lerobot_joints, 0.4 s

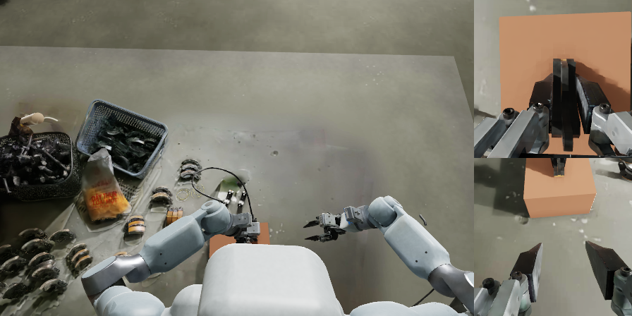R joints -37 34 -27 77 17 13 -58, 357 -200 148, -4 70 -71, 100 6 0, 42. L joints 41 -60 28 -88 11 36 48, 348 -7 84, 3 -42 -91, -100 -6 -1, 19. Camera -1 30 1442, 45 2 -89, 3 -100 -1
{"right_j1.pos": -37.0, "right_j2.pos": 33.5, "right_j3.pos": -27.4, "right_j4.pos": 77.1, "right_j5.pos": 17.2, "right_j6.pos": 12.5, "right_j7.pos": -58.4, "right_grip.pos": 41, "left_j1.pos": 41.3, "left_j2.pos": -60.2, "left_j3.pos": 28.0, "left_j4.pos": -88.0, "left_j5.pos": 10.6, "left_j6.pos": 36.1, "left_j7.pos": 48.5, "left_grip.pos": 19}

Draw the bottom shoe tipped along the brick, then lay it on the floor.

{"right_j1.pos": -37.0, "right_j2.pos": 33.5, "right_j3.pos": -27.4, "right_j4.pos": 77.1, "right_j5.pos": 17.2, "right_j6.pos": 12.5, "right_j7.pos": -58.4, "right_grip.pos": 41, "left_j1.pos": 43.5, "left_j2.pos": -55.6, "left_j3.pos": 25.3, "left_j4.pos": -89.5, "left_j5.pos": 10.2, "left_j6.pos": 33.2, "left_j7.pos": 49.7, "left_grip.pos": 0}
